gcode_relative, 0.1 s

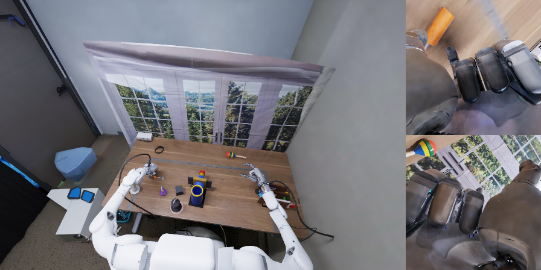R 578 -313 243, 35 87 -34, -93 37 -1, 70, tips -55 -128 228, -51 -213 228, -17 -148 123, 4 -150 118, 19 -160 112. L 610 360 41, 3 26 -97, 100 -4 2, 33, tips -70 138 224, -69 181 224, -34 144 124, -13 145 122, 3 152 113. Camera -98 -29 1280, 69 1 -72, 5 -100 4

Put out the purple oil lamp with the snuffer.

T1 G91 G1 X0.0 Y0.0 Z0.0 A0.0 B0.0 C0.0 S72.3
T2 G91 G1 X0.6 Y-0.8 Z17.1 A0.0 B0.0 C0.0 S35.7
